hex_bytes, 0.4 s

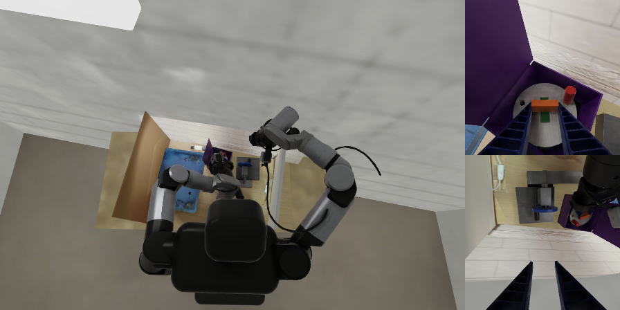R 122 1067 378, -17 99 1, -98 -17 3, 32. L -62 1283 378, -20 63 75, 97 1 25, 36. Camera 1362, 1 95 30, 100 -1 0

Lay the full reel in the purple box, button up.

800800800800800800B197A980E8467F7808800FFF
